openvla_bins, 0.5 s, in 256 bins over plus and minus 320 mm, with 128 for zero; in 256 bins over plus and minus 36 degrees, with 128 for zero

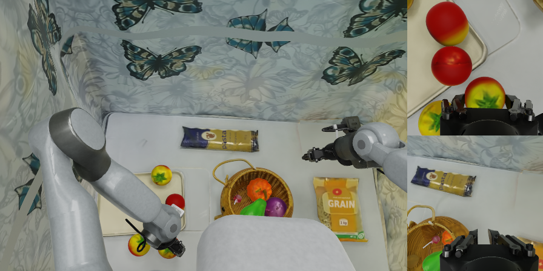R 321 68 1163, -29 17 94, 94 -12 31, 22. L -112 360 1214, -1 44 90, 84 49 -23, 70. Camera 1287, 2 -44 -90

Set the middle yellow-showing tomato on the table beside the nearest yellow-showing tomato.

128 128 128 128 128 128 62 128 128 128 128 128 128 255
